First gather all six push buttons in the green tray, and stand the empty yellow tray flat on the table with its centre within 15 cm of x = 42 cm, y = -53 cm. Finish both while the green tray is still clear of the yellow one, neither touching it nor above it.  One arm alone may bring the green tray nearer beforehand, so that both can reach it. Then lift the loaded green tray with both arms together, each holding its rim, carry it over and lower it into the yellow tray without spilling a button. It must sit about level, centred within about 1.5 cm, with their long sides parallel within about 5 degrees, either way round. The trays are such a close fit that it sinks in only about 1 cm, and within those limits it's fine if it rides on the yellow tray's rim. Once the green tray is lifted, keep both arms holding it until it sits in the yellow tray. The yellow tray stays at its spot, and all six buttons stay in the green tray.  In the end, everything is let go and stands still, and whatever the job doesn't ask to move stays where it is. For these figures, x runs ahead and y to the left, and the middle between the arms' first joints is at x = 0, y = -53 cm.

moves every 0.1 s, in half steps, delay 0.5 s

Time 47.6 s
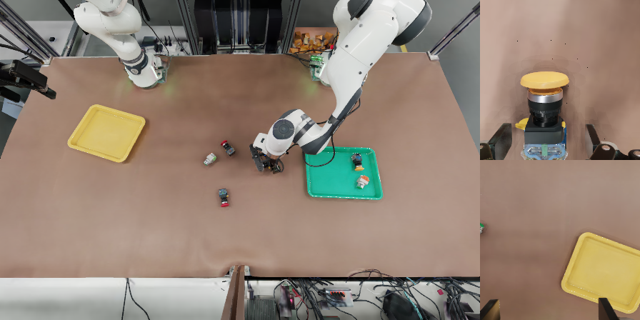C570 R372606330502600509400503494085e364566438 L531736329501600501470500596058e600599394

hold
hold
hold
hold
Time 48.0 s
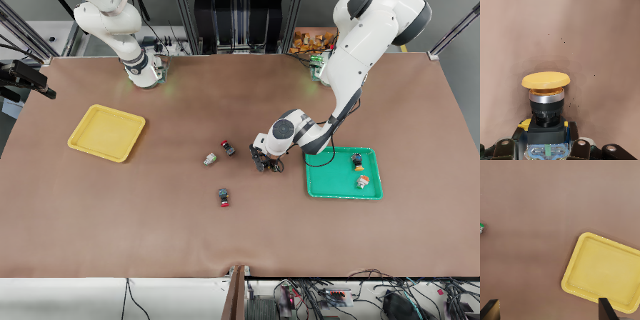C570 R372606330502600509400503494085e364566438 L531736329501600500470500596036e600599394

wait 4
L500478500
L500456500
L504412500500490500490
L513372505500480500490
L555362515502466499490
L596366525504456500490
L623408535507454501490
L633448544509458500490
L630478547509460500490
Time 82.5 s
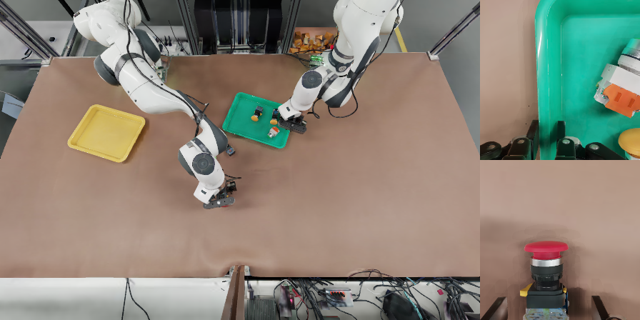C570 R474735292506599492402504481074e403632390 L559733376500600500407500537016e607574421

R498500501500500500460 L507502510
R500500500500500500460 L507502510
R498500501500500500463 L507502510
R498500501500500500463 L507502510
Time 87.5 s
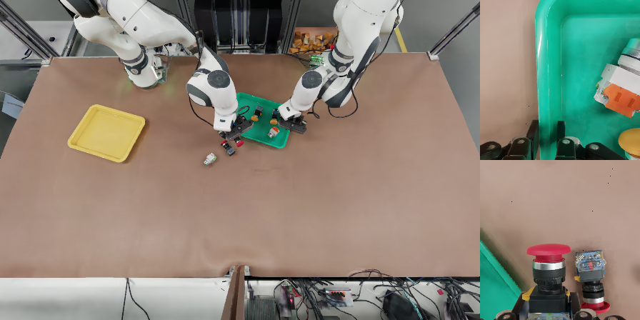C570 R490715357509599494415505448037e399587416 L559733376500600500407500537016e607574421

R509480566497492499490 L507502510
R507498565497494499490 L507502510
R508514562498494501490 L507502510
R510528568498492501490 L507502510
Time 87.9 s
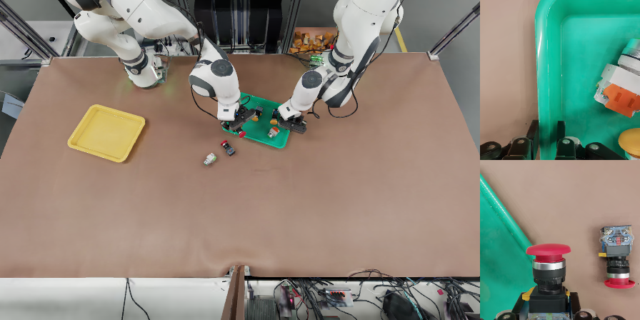C570 R492715370509599495418505443037e400584420 L559733376500600500407500537016e607574421

R510544552 L507502510
R509552531 L507502510
R509556509 L507502510
R507554497 L507502510
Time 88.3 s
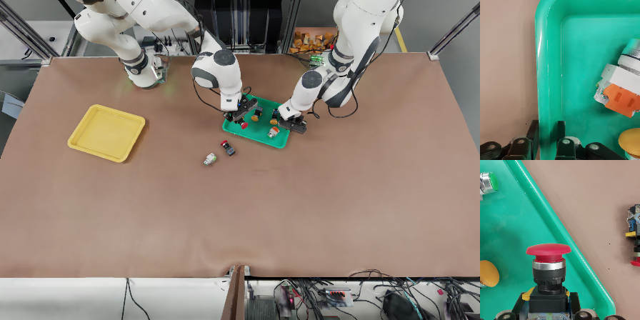C570 R494716380510599496421505439037e400582423 L559733376500600500407500537016e607574421

R510546493 L507502510
R512528493 L507502510
R514520492 L507502510
R516512491 L507502510
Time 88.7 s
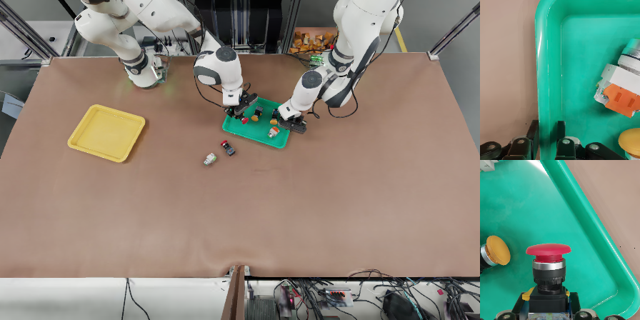C570 R495722389509599495423504436037e403583424 L559733376500600500407500537016e607574421

R517512488 L507502510
R517514490 L507502510
R517518490 L507502510
R519518489 L507502510
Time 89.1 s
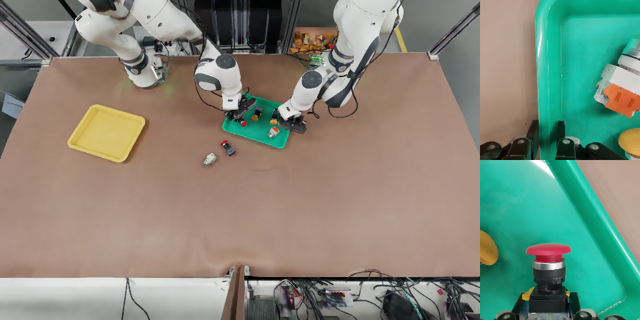C570 R494730390509599496423505436037e405587421 L559733376500600500407500537016e607574421

R519514487 L507502510
R519508487 L507502510
R519504487 L507502510
R519500487 L507502510
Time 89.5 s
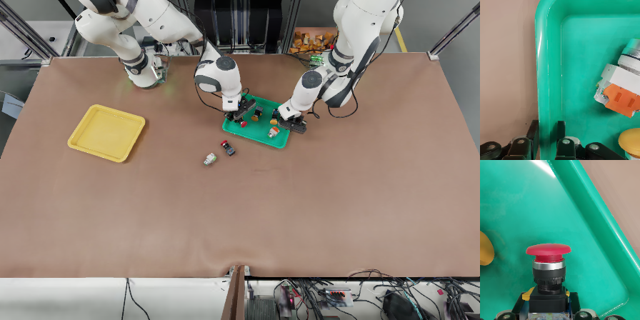C570 R493732390509599496423505436037e406588421 L559733376500600500407500537016e607574421

R519500487 L507502510
R519500487 L507502510
R517500488 L507502510
R515500489 L507502510
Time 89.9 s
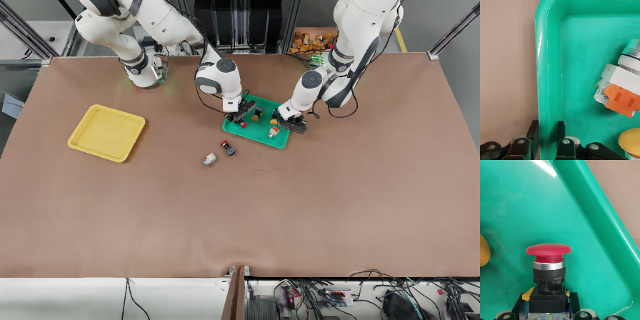C570 R493734390509599496423505436037e408589420 L559733376500600500407500537016e607574421

R508502494 L507502510
R505500496 L507502510
R503500497 L507502510
L507502510
R501500497498502501518 L507502510
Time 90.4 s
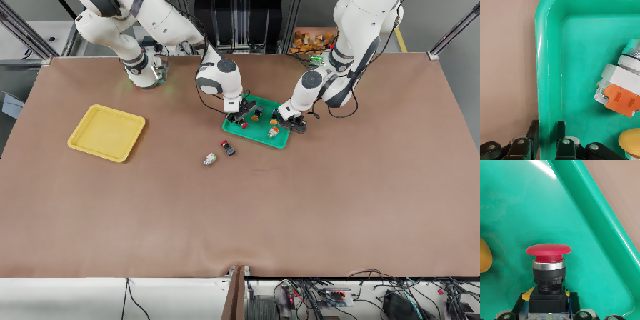C570 R495734389510599495423505436037e408589420 L559733376500600500407500537016e607574421

R501500497498502501518 L507502510
R501500497498500501518 L507502510
R501498497500500500511 L507502510
R503498497 L507502510
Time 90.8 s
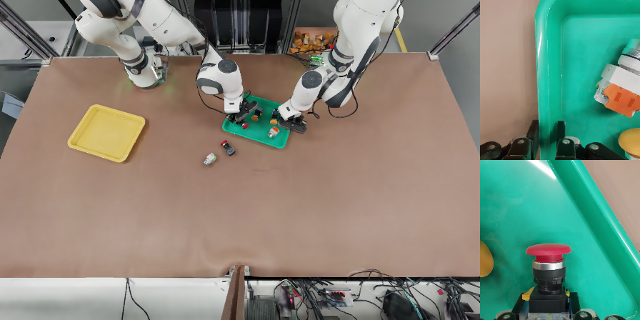C570 R495734389510599495423505436037e408590420 L559733376500600500407500537016e607574421

R503498497 L507502510
L507502510
L507502510
L507502510
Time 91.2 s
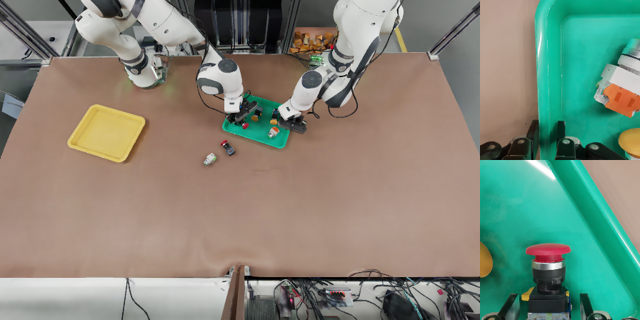C570 R495734389510599495423504437055e409590420 L559733376500600500407500537016e607574421

L507502510
L507502510
R496480502 L507502510
R495458502 L507502510
R489424505502500504500 L507502510
R482392508502502505500 L507502510
R467364489505504507506 L507502510
R454350470506504508506 L507502510
R445384445507502510510 L507502510
R443424431508500508500 L507502510
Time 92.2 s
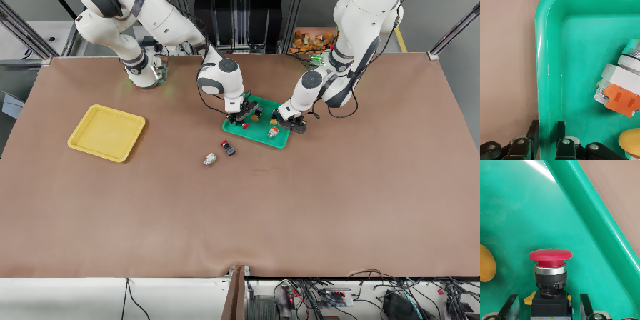C570 R497733388511599494423505437055e408589421 L559733376500600500407500537016e607574421

R450462426510500507500 L507502510
R467488449511500504500 L507502510
R473496449511500504500 L507502510
R479500443511500504500 L507502510
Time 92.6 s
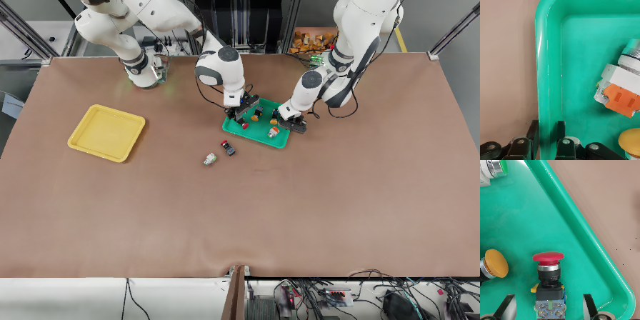C570 R495716384508600494420503439061e402583424 L559733376500600500407500537016e607574421

R479500433511500504500 L507502510
R484500444512498503500 L507502510
R482510440512498503507 L507502510
R484516444512498501507 L507502510
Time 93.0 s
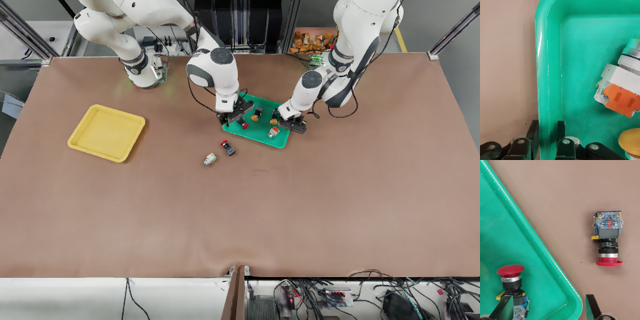C570 R488709371504600494419500441065e397580423 L559733376500600500407500537016e607574421

R487520445512498501507 L507502510
R488518453512498501500 L507502510
R495514469509498500500 L507502510
R500516485509498500500 L507502510
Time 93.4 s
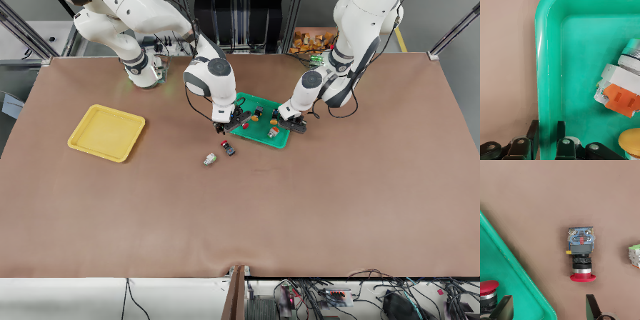C570 R484709361501600495418498443065e396582419 L559733376500600500407500537016e607574421

R501520497508496499500 L507502510
R501522502508496499500 L507502510
R501522502506496499500 L507502510
R503520501506496499500 L507502510
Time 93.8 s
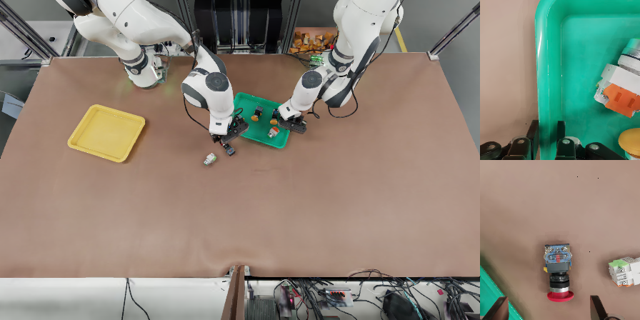C570 R480712351500600497417498444072e397586415 L559733376500600500407500537016e607574421

R502518499505494498500 L507502510
R504516498504494498500 L507502510
R504516498504494498500 L507502510
R505512498503494497500 L507502510
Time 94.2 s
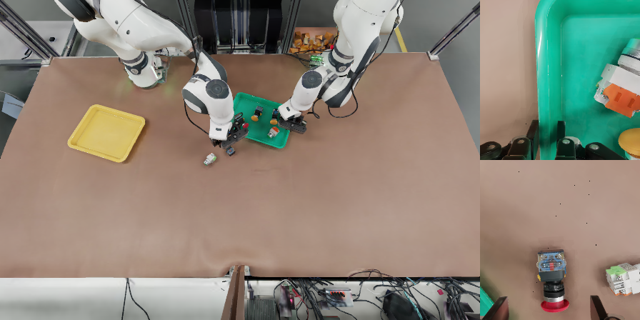C570 R480715349499600498417498444072e398588412 L559733376500600500407500537016e607574421

R506506499503494497500 L507502510
R506502499503494497500 L507502510
R504500500503494497500 L507502510
R504498500501494497500 L507502510
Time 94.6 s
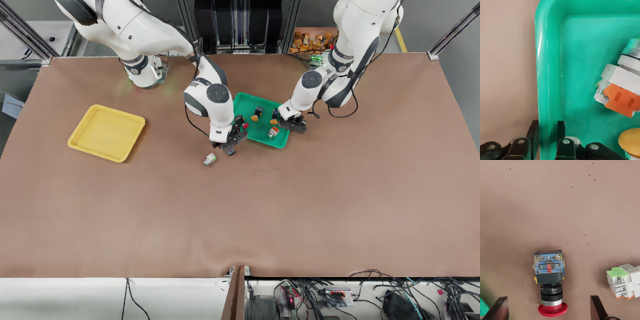C570 R480718349499600499417498444072e398590411 L559733376500600500407500537016e607574421

R503500503501494497500 L507502510
R503500503503494497500 L507502510
R503500503503494497500 L507502510
R503500503503494497500 L507502510
